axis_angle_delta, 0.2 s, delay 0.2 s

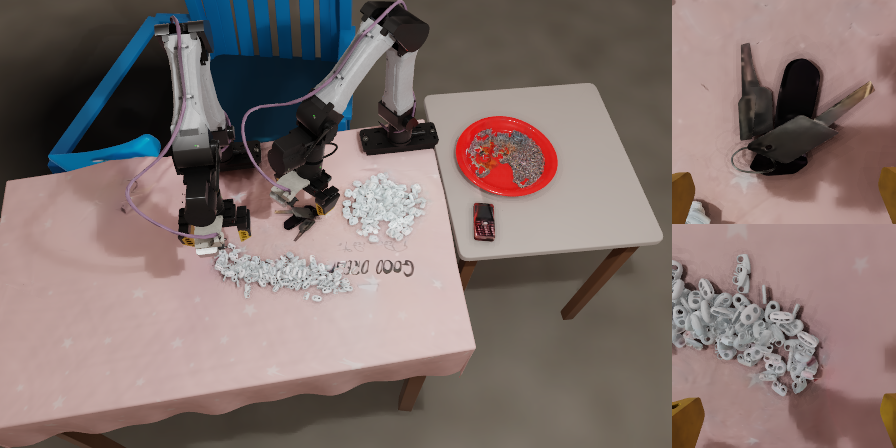R 297 -229 181, 23 0 -97, 0 -100 0, 93. L 190 -34 136, 17 -17 -97, -72 -70 0, 94. Camera 933 -42 1239, -52 6 -85, 13 99 -1

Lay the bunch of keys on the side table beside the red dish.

right gripper: 9.4
left position: 0.3 -0.5 -3.1; rotation: -0.40 -0.26 -0.88 0.6; gripper: 9.4
